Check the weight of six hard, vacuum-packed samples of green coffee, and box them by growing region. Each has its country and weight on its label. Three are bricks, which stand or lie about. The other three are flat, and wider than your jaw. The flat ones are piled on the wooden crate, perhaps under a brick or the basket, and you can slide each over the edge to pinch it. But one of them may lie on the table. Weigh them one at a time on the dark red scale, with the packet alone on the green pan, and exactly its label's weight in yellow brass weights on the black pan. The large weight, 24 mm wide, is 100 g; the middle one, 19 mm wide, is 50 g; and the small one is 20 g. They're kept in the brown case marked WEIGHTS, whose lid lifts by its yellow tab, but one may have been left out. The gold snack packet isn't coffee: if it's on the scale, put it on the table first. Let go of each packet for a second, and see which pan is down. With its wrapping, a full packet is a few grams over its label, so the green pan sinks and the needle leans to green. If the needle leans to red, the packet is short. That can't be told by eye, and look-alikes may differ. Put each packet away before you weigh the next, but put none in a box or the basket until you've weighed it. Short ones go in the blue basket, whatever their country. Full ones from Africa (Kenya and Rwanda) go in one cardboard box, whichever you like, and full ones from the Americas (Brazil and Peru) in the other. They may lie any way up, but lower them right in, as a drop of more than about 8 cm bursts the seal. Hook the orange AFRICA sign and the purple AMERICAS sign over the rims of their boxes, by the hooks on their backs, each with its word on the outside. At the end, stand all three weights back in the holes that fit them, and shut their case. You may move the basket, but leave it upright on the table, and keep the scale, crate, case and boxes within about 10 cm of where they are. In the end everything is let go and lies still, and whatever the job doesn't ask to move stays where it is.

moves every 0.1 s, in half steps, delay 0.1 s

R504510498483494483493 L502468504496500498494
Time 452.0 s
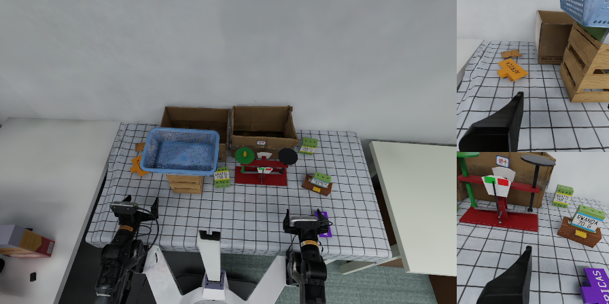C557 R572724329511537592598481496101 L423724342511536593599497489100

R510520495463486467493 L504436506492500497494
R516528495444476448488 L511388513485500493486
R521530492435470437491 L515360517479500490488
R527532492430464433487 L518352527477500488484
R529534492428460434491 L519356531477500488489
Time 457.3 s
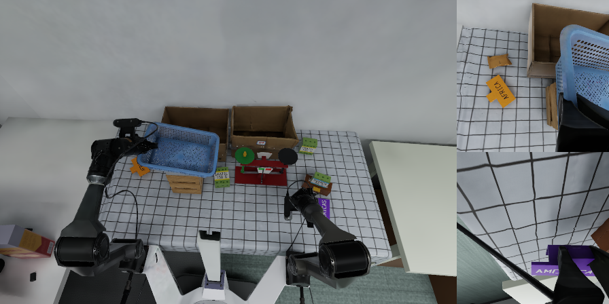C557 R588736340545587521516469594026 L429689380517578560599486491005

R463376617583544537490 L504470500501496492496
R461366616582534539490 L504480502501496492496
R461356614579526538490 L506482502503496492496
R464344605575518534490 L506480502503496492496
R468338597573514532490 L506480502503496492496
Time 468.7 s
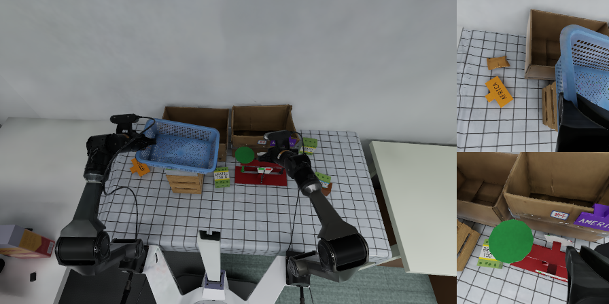C557 R549701380488572569599501516008 L429685380519578560598482493005

R593518482502524498500
R561522489502516498500
R530526496504508500500
R512528499
R504516502
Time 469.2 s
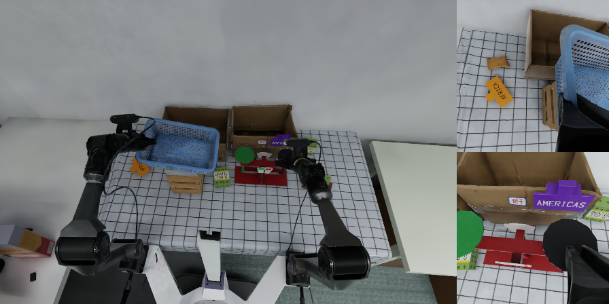C557 R562708377497572569600499505008 L429685380519578560598482493005

R502502502
R502496504
R502496502
R504496502
R504496502
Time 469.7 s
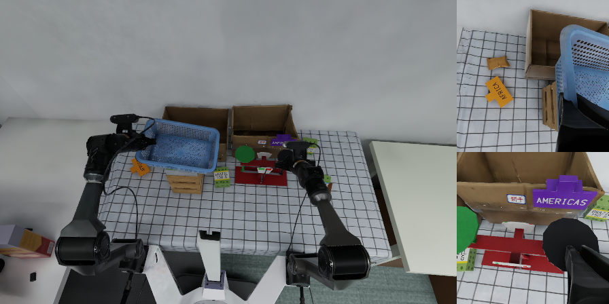C557 R562709377497572570600499505008 L429685380519578560598482493005

R502496502
R502496500
hold
hold
hold
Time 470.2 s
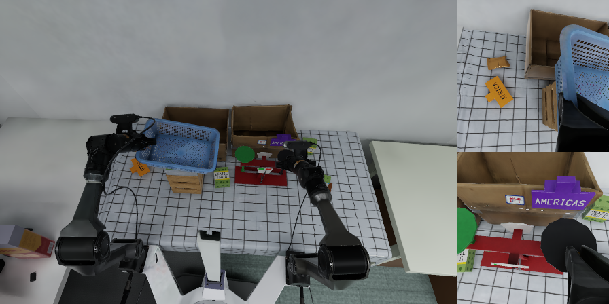C557 R562709377497571570600499505008 L429685380519578560598482493005

hold
hold
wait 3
R500500500498500500517 L535500491499500488496
R500500500498500500517 L569502484498500478496
R504480496500502500512 L610504467495504466496
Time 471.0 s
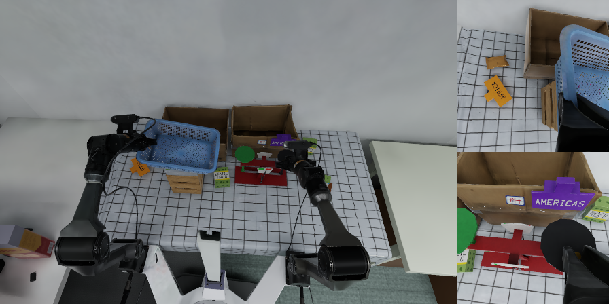C557 R562708377497571570600499505023 L433686378522578559597479492005

R507460491500504502500 L633502455495506458496
R529452484500514506512 L640500444495512460496
R549454480501524510511 L641500438495516462496
R566482476497530510518 L640506442493518466496
R572504476493532511514 L640514446491520469496
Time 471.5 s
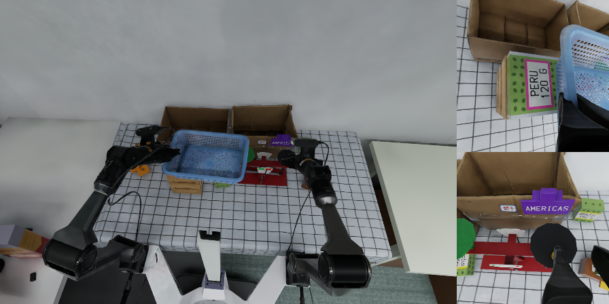C557 R569701374502570571600502495042 L461688367546573551588456485005

R582538473486532505526 L634534449488518473496
R590564469480530502520 L628552449482516479496
R594588468474530500531 L612578441481514492496
R592600472474528502522 L595592432482516501496
R584600477476524502517 L581602435493522513496
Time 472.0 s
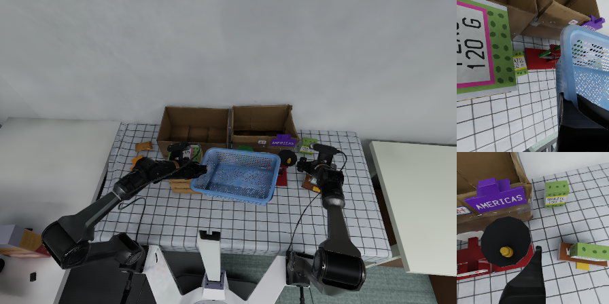C557 R587712369515577561596503472089 L486700353560572535580444480005

R577594480480520500507 L574606444504528520496
R557574485484516499500 L580606477518532519496
R543558488488512501500 L589604505529534516496
R526534494492506501500 L597598534539534511496
R514520497 L602592548543534505496
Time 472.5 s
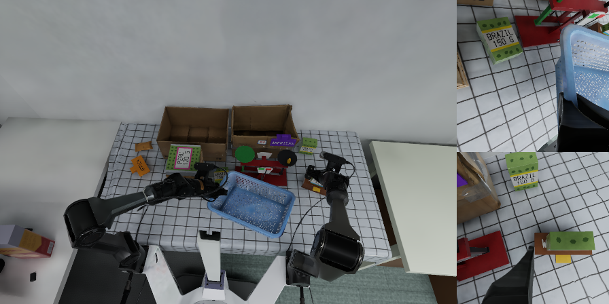C557 R599724366522583552592500461095 L502722348556578529580457459005

R504514500 L584592543536528503496
R502512500 L567588535528522500496
R500512500 L544578520518514497496
R500510500 L527574510512508495496
R500508500 L514562503506504496496
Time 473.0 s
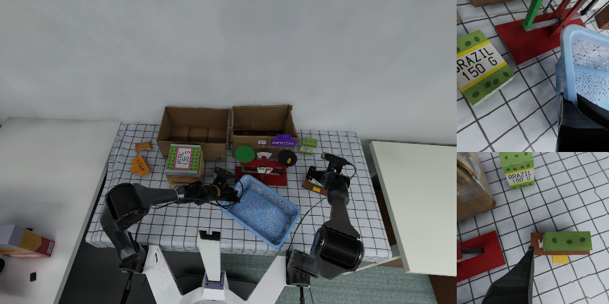C557 R600725365522583551592500461095 L512741354558574534575467442005

R500506500 L508550499
L508528499
L508512499
L506504500
L504504500
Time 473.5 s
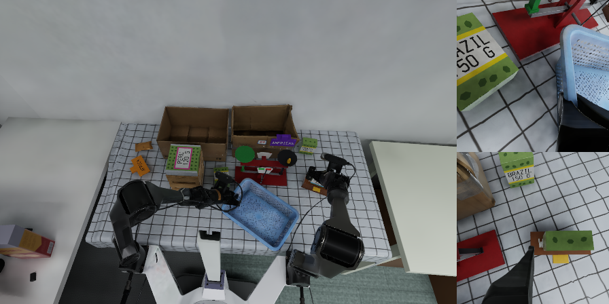C557 R600726365521584550592500461095 L513747354559573534574467442005

L504504500
L504504500
L504504498
L502504498
L500504498
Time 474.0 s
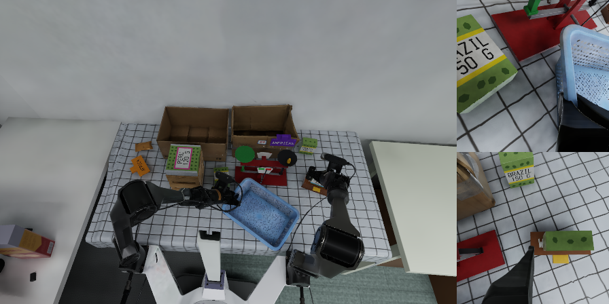C557 R600726365522584550592500461095 L513747354560572534574467442005

L500504498
L500504496
L500504498
L500504498
L500504498
L500504498
L500504498
L500504498
L498504498
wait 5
R505518508 L500502498500502502540
R507538515 L502502496500502502540
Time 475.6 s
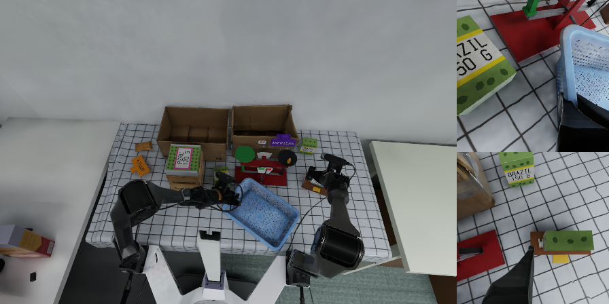C557 R600727366522584550592500461095 L514748354560572534574467441015

R510554521 L492466503504502502540
R512562525 L483426511508504501522
R512550523 L475382512527520510513
R510540519 L471352514543536516507
R505520510 L461338517556546523512
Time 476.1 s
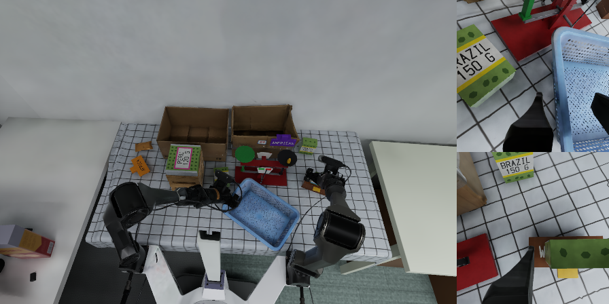C557 R602738370521584550592500461095 L510737353558574534569477432061

R502508504 L451334520562546527510
R502500502502500498460 L426338526543520515516
R502500502502498498460 L404342532524492502511
R500500500500500500460 L387350537511472489517
R500500500500500500460 L379358536503462482513
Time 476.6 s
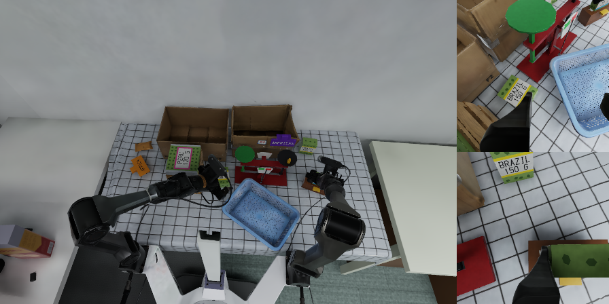C557 R602739370522583551592500461066 L495709357555571545561504421086

R500500500500500500460 L384370532506466479510
R500500500500500500460 L392380527511470483500
L415402519511480487500
L435420511511484489500
R496468502500498500490 L462444505509492491500
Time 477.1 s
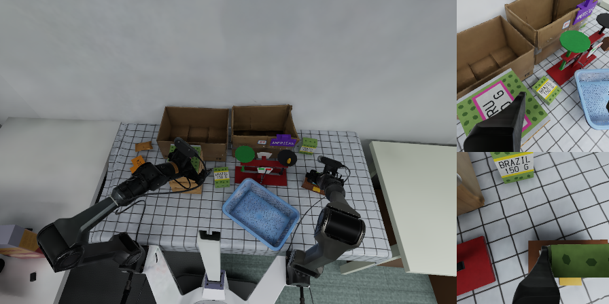C557 R602739370522583551592500461066 L476691363550565558575501434096

R492438505502496498490 L480458502507494493500
R475396518506486496490 L490466501505498494500
R461364533513478491490 L492468501505498494500
R442348547521472488490 L494468500505498494500
R430344550525472490490 L494468500505498494500
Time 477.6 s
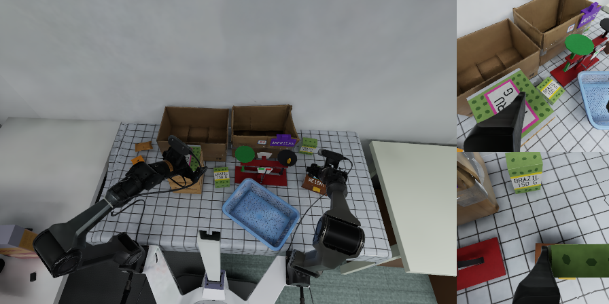C557 R597723374519581555595498469066 L474689363550564559576501435096

R416354551526470496490 L496474500505498494500
R406360548524470498490 L496484500
R387392541514464501490 L498494500
R372416533506458502490
R353450518496450498490
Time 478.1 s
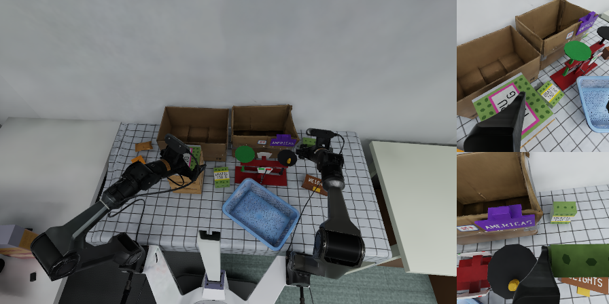C557 R578700384506574568600500491066 L473686363550561561577500436096

R340474509488442495490
R332486502486440495490
R331486496486438495490
R333480494490442497490
R333480492492444497490
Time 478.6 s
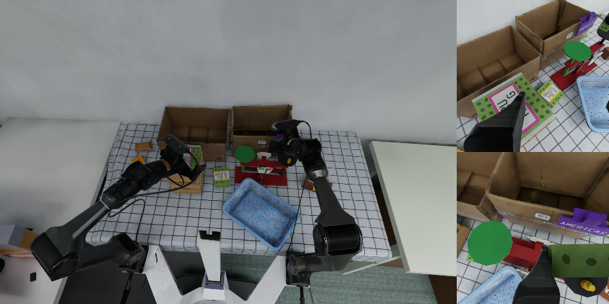C557 R544697385482580557595499532066 L473686363551561561577500436096

R351490490492450497490
R369500489492456497490
R409512489496468496490
R441522493498478498490
R470528496500488500490
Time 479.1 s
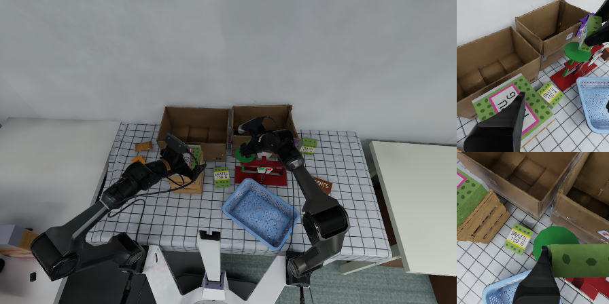C557 R520700383470584545583499556066 L473686363551561561577500436096

R484532501502494502490
R490520503
R492506503
R492494503504498502526
R492490501504498502526
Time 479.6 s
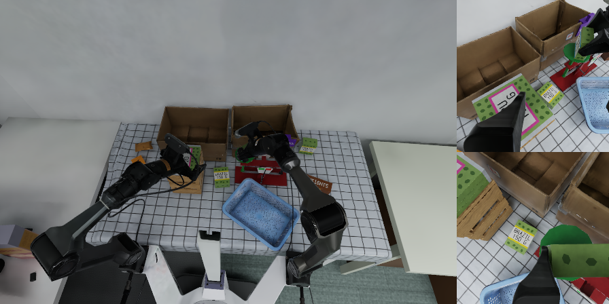C557 R520705383469584544582500558069 L473686363551561561577500436096

R494490500504498502521
R494492500
R496492500
R496494498
R498494498
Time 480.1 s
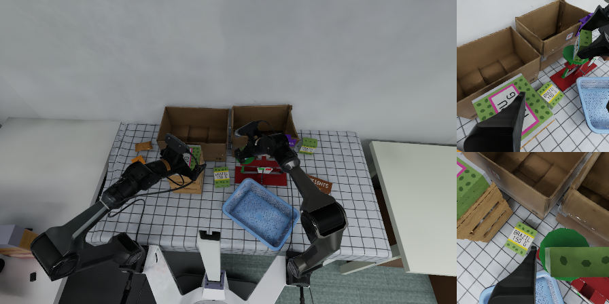C557 R519705384468584545581500558090 L473686363551561561577500436096

R498494498
R500494500
R500496500
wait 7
R511470491
R520440480500504502500
R543424466499516508492
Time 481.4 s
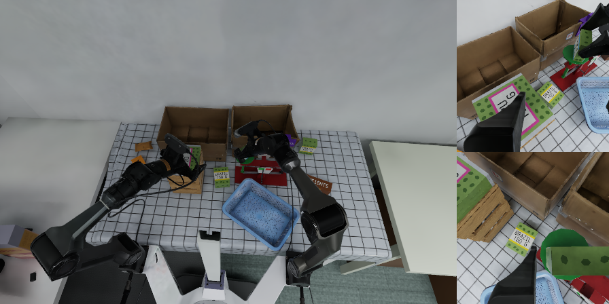C557 R519700383467583546581499559090 L473686363551561561577500436096

R567424456495528516492
R589456457496544522484
R599488456494552527488
R619536460498562524478
R636562469504568520483
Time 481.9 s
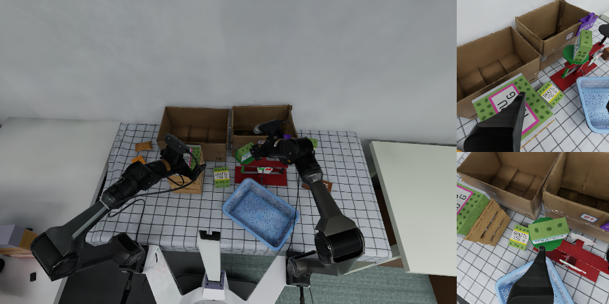C557 R536691374470578555593511534063 L473686363551561561577500436096

R648574472511570513475
R654576471517570509482
R650584466518566503475
R643592462518560499482
R627612461513546489479
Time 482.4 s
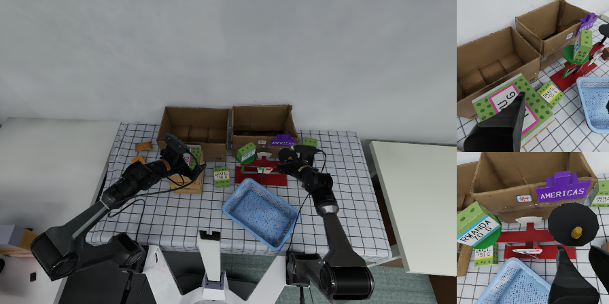C557 R566707366496570571598517489022 L473686363551561561577500436096

R611628463507534481487
R597638462498524476486
R591644460494516474492
R583636459490516479500
R577622460491516487500
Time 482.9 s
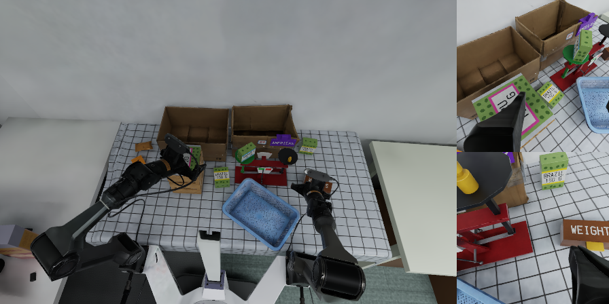C557 R586734358519569570595504470000 L473686363551561561577500436096

R560590467493516493500
R544568474494512497500
R525542482496508500500
R513526487
R503518490
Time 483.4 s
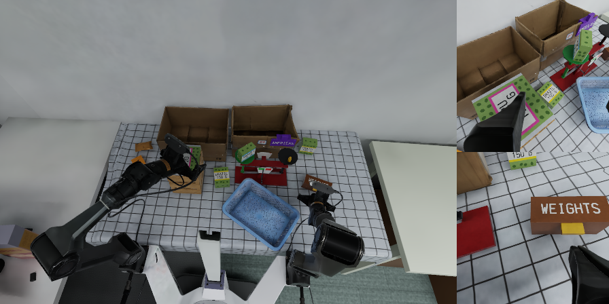C557 R595745354527569567593500463000 L473686363551561561577500436096

R499516490
R499516490
R499516490
R499514492
R498508494
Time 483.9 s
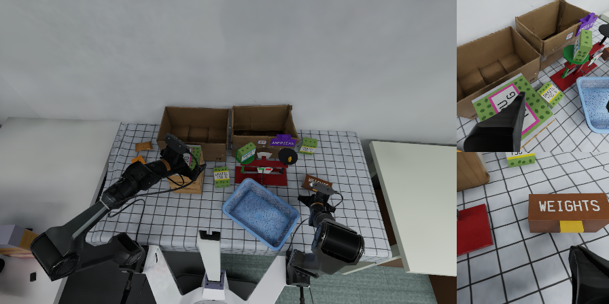C557 R595747353527570566593500462000 L473686363551561561577500436096

R500504498
hold
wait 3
R505514516
R513528531
R517532541
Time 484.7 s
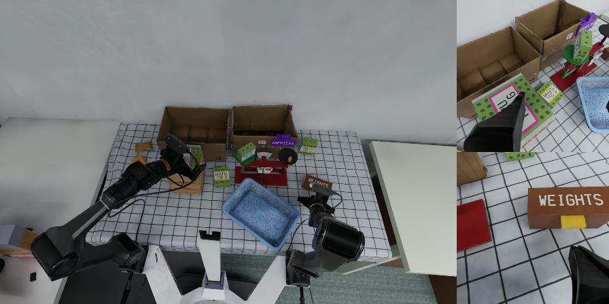C557 R595750354526572564593500462000 L473686363551561561577500436096

R520528549
R517500541
R515474531500500498500
R515448531490500501500
R515434533480500506500
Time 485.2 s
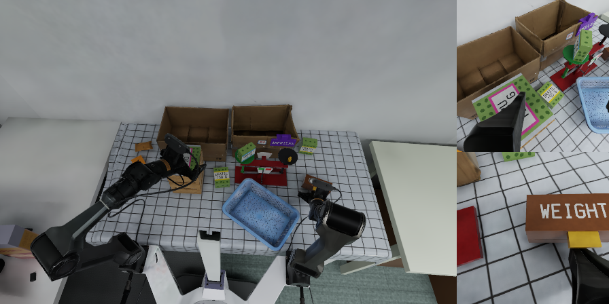C557 R598751361526573563593500462000 L473686363551561561577500436096

R516432545479500508500
R518438553477502508500
R521454556477500510500
R519466559477498512500
R514486553479496512500
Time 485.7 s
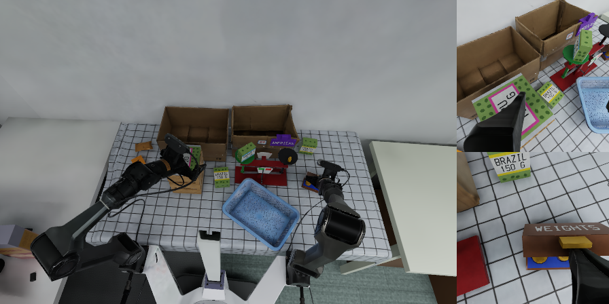C557 R603741372523583551592499461000 L473686363551561561577500436096

R512494547481498510500
R508498527486498505500
R503496514492500505500
R498494504
R498494502
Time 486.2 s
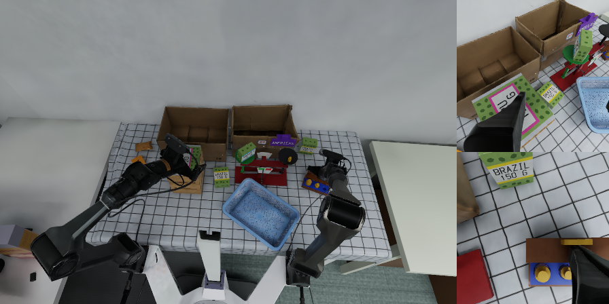C557 R605741377519588544592499462000 L473686363551561561577500436096

R498494502
R498494502
R498494502
R498496502
hold
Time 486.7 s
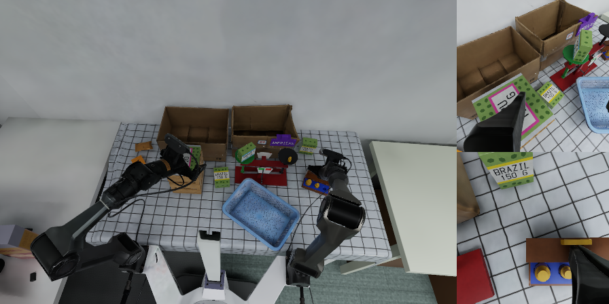C557 R605740377518588543592499462000 L473686363551561561577500436096

hold
hold
R490486477500498500514
R480472451498498500508
R477484440494498500518
R479504438490500503512
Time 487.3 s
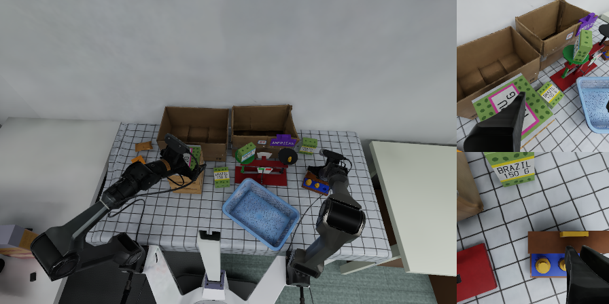C557 R603737373518588543593500462014 L473686363551561561577500436096

R489544461488500503515
R498572480490502505509
R506576500494502502505
R509572509
R507544509
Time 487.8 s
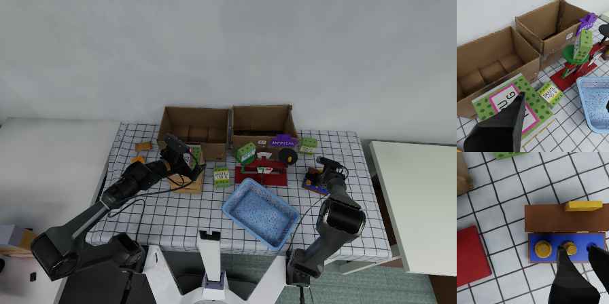C557 R602748370516591538592500462029 L473686363551561561577500436096

R504524504
R500510498
R500506496
R500508496
R500508496
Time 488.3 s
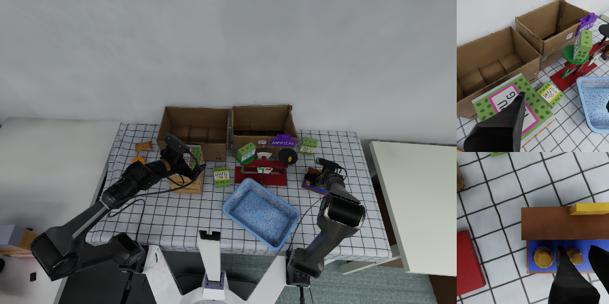C557 R602750370516591538592500462029 L473686363551561561577500436096

R500506496
R500504496
hold
hold
hold
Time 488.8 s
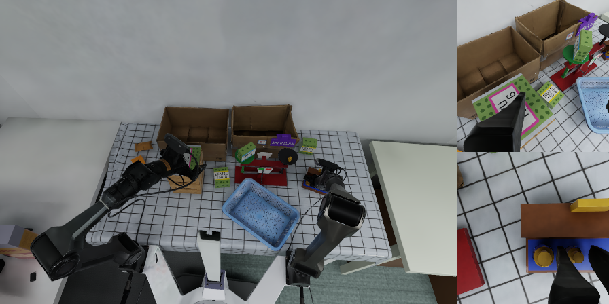C557 R602751370516591538592500462029 L473686363551561561577500436096

R500500500500500500478
R500500500500500500478
R500500500500500500490
hold
hold
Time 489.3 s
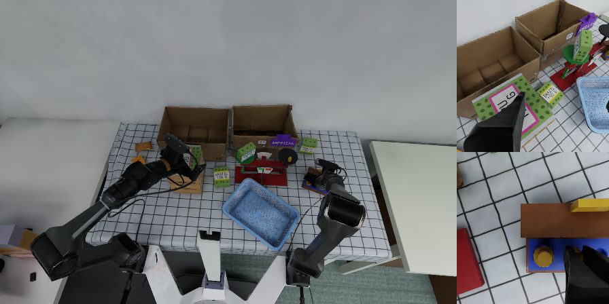C557 R602751370516591538592500462012 L473686363551561561577500436096

hold
R500478502500500500504
R502458502
R488428499498498502500
R476402498496498504500
R458378503498492504500
R447366510500486502500
R434358529506478498500
